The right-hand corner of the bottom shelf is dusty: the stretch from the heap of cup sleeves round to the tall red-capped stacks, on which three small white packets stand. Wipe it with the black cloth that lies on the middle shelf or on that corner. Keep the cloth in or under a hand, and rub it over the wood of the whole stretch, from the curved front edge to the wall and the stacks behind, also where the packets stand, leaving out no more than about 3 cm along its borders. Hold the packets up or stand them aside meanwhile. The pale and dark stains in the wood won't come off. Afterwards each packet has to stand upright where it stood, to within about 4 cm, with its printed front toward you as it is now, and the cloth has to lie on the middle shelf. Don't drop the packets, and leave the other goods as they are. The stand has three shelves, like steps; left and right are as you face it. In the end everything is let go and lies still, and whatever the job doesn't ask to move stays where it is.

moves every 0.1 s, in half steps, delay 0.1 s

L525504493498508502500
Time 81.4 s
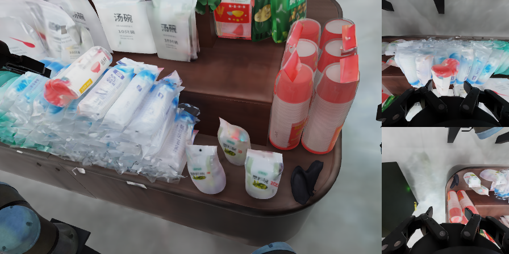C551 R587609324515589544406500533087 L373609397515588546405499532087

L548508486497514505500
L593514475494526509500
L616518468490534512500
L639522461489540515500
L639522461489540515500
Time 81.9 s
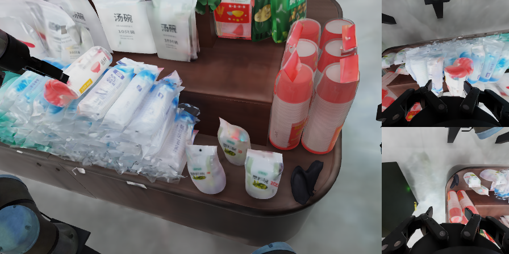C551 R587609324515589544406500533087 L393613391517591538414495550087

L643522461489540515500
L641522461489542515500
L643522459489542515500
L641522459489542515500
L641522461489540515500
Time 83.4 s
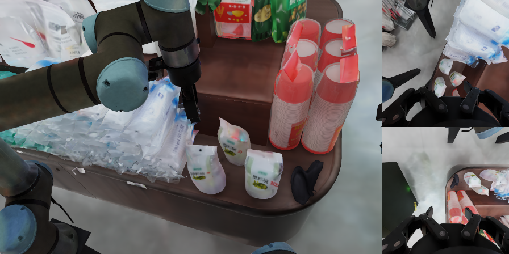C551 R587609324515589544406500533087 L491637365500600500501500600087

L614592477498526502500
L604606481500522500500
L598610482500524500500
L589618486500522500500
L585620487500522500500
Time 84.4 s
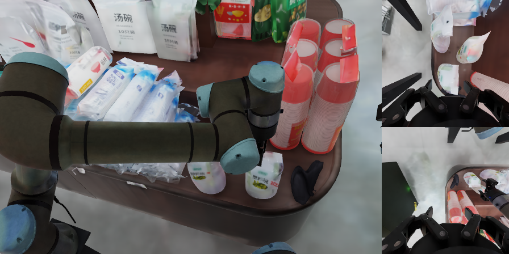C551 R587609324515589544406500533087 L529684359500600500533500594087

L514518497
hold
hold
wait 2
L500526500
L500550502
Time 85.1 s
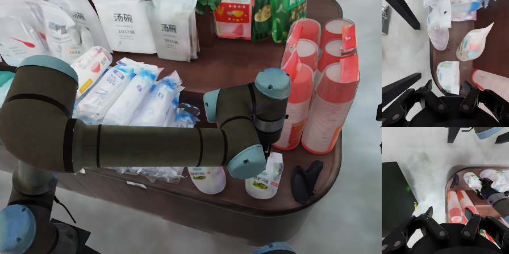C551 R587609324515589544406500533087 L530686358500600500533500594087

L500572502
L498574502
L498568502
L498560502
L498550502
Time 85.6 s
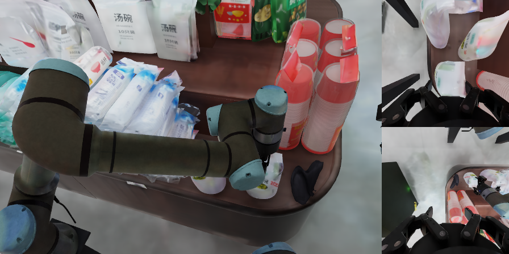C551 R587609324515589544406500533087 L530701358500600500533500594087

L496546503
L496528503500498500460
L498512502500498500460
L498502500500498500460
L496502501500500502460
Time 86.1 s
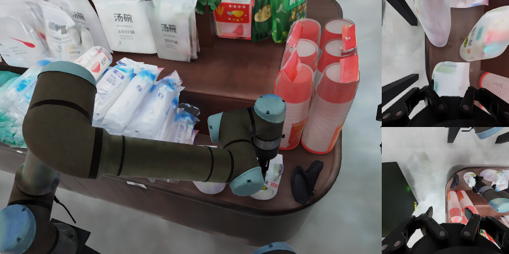C551 R587609324515589544406500533087 L530707359500600500532500595075

L496502501500500502460
L496502503500500502460
L498504500
L498504500
L498504500
L498504500
L498504500
L498504500
L498504502
L498504502
L496484499
L493464497
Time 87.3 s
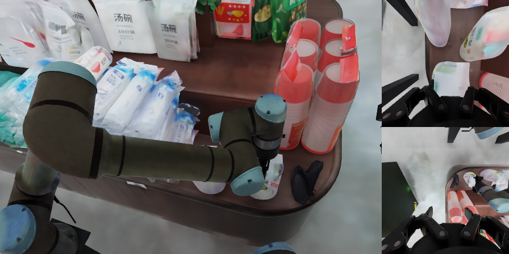C551 R587609324515589544406500533087 L530706359500600500532500595074

L491446496
L495438495
L497458496
L500478500
L502494502
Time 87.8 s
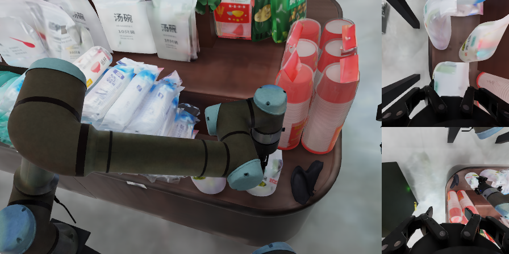C551 R587609324515589544406500533087 L529698358499600500532500595073

L500496502
hold
hold
hold
hold
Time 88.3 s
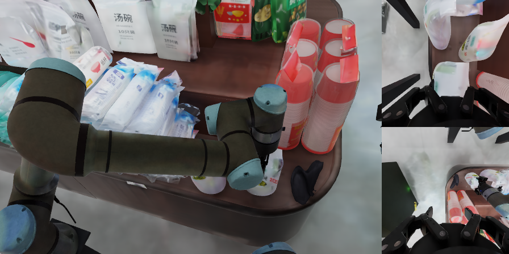C551 R587609324515589544406500533087 L529697358500600500532500595073

hold
R487518515502490502500 L480492482
R471536530504480501500 L460482463
R450562553509466502500 L429468431
R439576563509460502500 L414462418
R433586571511454504500 L399456406
R433586571511454504500 L400456408
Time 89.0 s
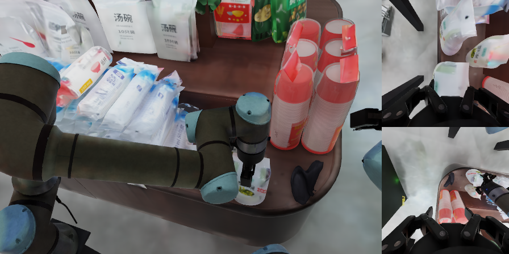C551 R576623335502586551400497508087 L513690344499600500532500595073

R433584571511452504500 L391458414
R433584571511452504500 L384460424
R432586569511452504500 L372464444
R432586569511454504500 L367468460
R432586569509454504500 L362476485
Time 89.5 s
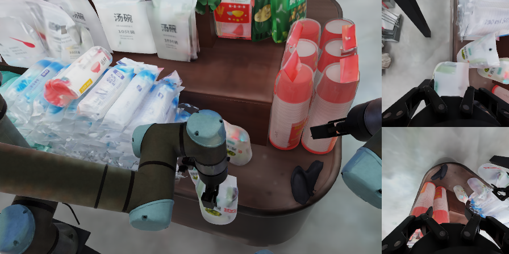C551 R561642351479581555405495471087 L485681329500600500532500595073

R432586569509454504500 L359478500
R432586569509454504500 L358482517
R430586569511454504500 L357484521
R430586569511454504500 L358486525
R432586567511454504500 L358486523
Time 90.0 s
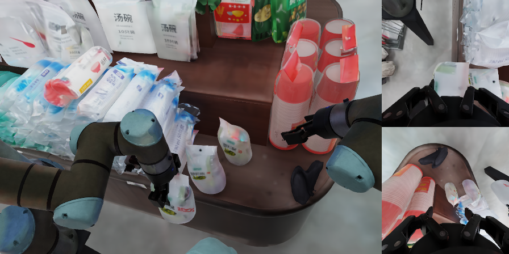C551 R545662367457576549422496438087 L453677331500600500532500595073

R432584567511454504500 L360486524
R432584567511452504500 L362486524
R436578558509462504500 L386488519
R443572550507472503500 L409490514
R449562539502488502500 L455496507
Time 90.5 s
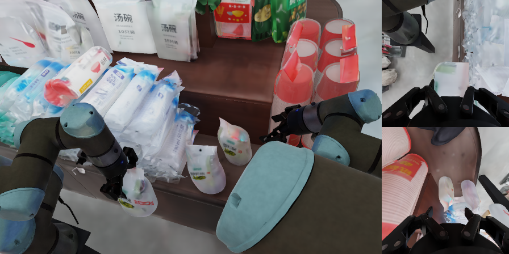C551 R531680381441571538446499416087 L424674336500600500532500595073

R450558537502494500500 L480500504
R453554532
R455554530
R473534516
R489514506
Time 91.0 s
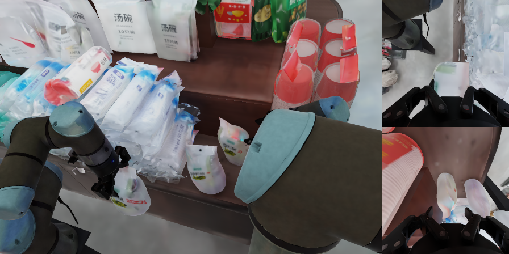C551 R521692388440571537448500415087 L422674337500600500532500595073

hold
hold
R487514509
R473530518
R462542524
R462544524
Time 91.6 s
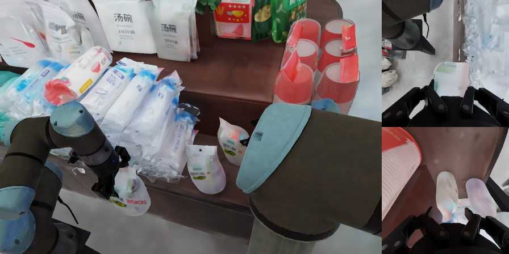C551 R517696390440571537448500415087 L422674337500600500532500595073

R466540521
R467536519
R473530516
R477528515
R486518509500500500460
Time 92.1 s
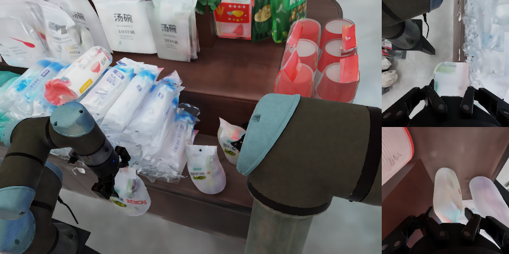C551 R510704394440571537448500415087 L422674337500600500532500595073

R495508505500500500460
R498500500500500500460
R500502500498500500460
R500502500498500500460
R500502500498500500460
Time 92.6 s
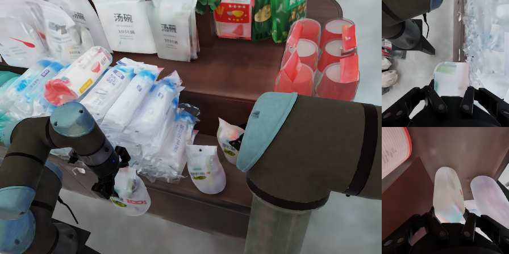C551 R510705395440571537448500415075 L422674337500600500532500595073

hold
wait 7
R496482493
R496462489
R495444485
R495444485
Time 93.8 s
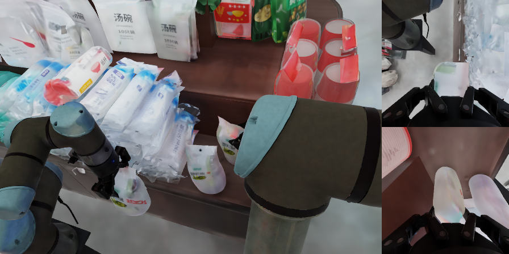C551 R509699394440571537448500415075 L422674337500600500532500595073

R496466491
R497486496
hold
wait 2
R505472495500506500490
R510444488500512500490
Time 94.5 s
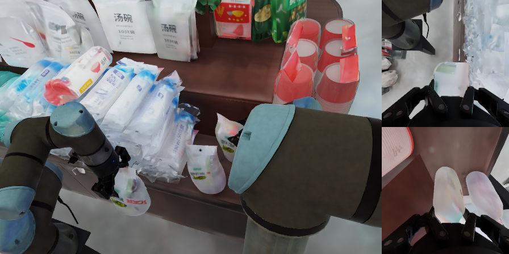C551 R509694392440571537447500415075 L422674337500600500532500595073

R516398480502522500490
R520376478500526500490
R518362478500538500490
R514364479500544500490
R503368483500560500490
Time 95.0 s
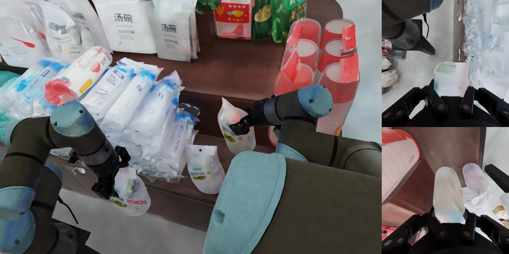C551 R512667388451571551428500431075 L422674337500600500532500595073

R497368486500570500490
R491372487500576500490
R492372489502576500490
R497382505502576500490
R501394516502576500490
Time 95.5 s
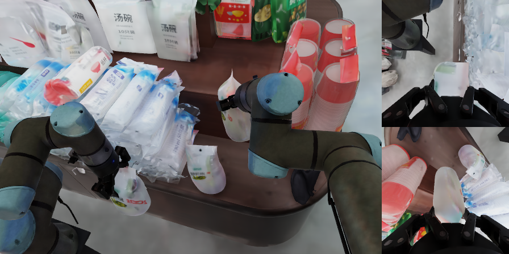C551 R511638385487571569402500482075 L422674337500600500532500595073

R517420556500558500490
R530436588500540500490
R545470621500522502490
R547488629500518500490
R552506634500514500490
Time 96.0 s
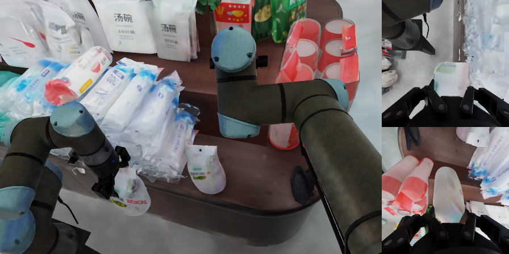C551 R518626406510571570401500514075 L422674337500600500532500595073

R552504634500514500490
R553506632500514500490
R552504634500516500490
R552506634500516500490
R552506634500514500490
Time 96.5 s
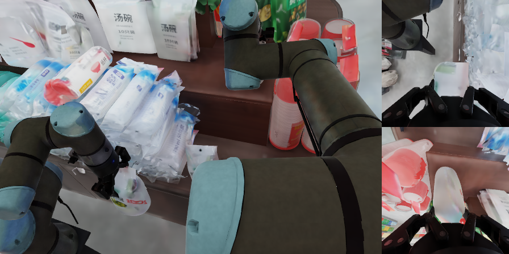C551 R530627436518570569403500526075 L422674337500600500532500595073

R550510625498512500490
R548514617498512500490
R532532577500508500490
R519548543
R506548511
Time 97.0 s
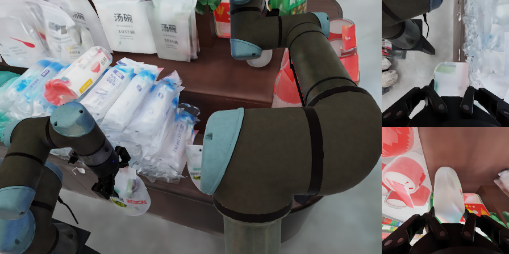C551 R538632458523570567405500533075 L422674337500600500532500595073

R506538507
R503520504
R502510502
hold
hold
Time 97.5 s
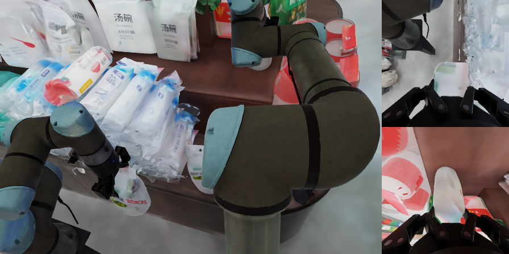C551 R538636459523570567406500533075 L422674337500600500532500595073

hold
R502502500500500500514
R502502500500500500513
R500500500500500500513
R500500500498500500507
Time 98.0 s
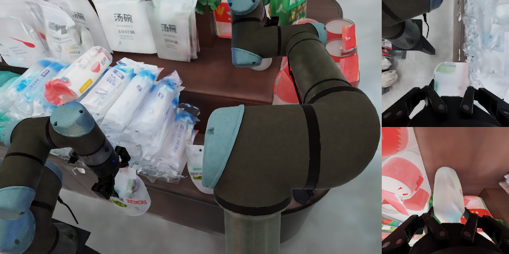C551 R539636459523570567406500533088 L422674337500600500532500595073

hold
hold
hold
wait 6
R492480479
R485458458
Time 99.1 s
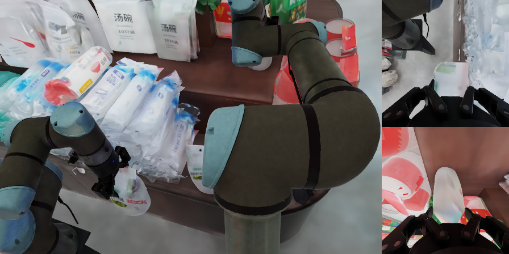C551 R539636459523571566406500533087 L422674337500600500532500595073

R474438432
R470434424
R455460399502480500500
R445482383502462500500
R436500366502448500500
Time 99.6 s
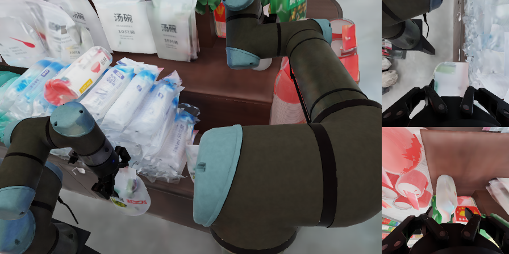C551 R530626439516571569403500522087 L422674337500600500532500595073

R436502366500450500500
R436506364500448500500
R434506365500448500500
R436512366502448500500
R438522366502448500500
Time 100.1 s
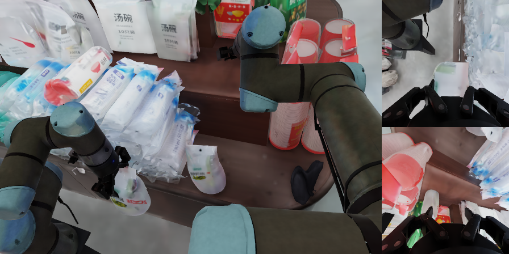C551 R515628408487571569402500481087 L422674337500600500532500595073

R445548370502442500500
R450566375500436500500
R460594394500432500500
R469606406500430500500
R480626422500432500500
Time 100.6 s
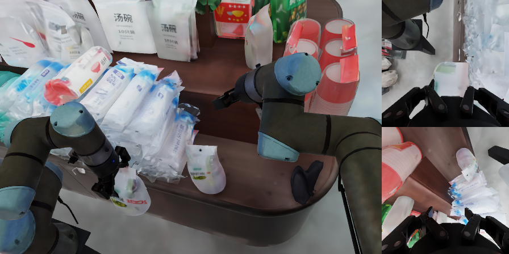C551 R505645382454571554423500436087 L422674337500600500532500595073

R486632431500434500500
R489638437500436500500
R490636439502434500500
R488638439502434500500
R486638442500434500500
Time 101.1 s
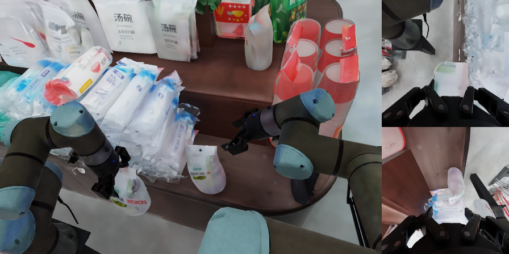C551 R502676367433571524466500406087 L422674337500600500532500595073

R472612463500458500500
R458588484500478500500
R465544497
R485520497
hold
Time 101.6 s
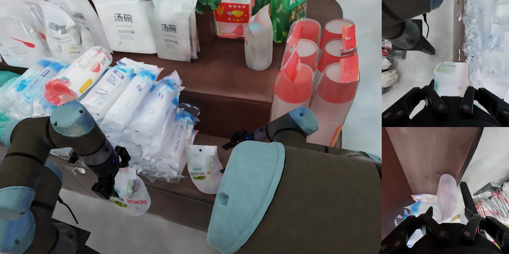C551 R496694363430571510486500401087 L422674337500600500532500595073

hold
R484514499
R468530502
R454544505
R454546505
R458542504
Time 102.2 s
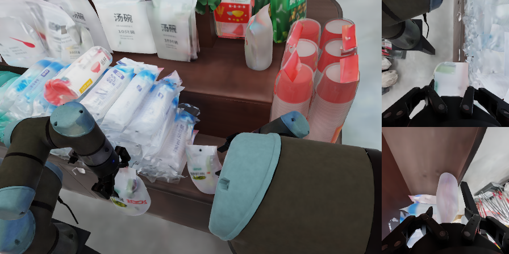C551 R490700364430571510486500401087 L422674337500600500532500595073

R464536503
R470530502
R472528502
R482516500500502500460
R492508500500502500460
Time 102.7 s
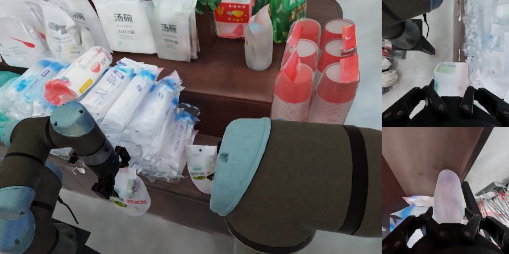C551 R483707364430571510485500401086 L422674337500600500532500595073

R498500498500500500460
R500500498500498500460
R500502498500498500460
R500502500500500500460
hold
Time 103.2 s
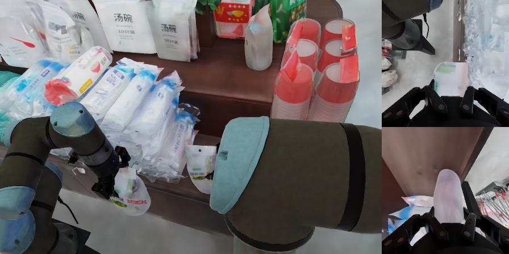C551 R483707364430571510485500401075 L422674337500600500532500595073

hold
hold
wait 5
R511480492
R519460484
R526444478
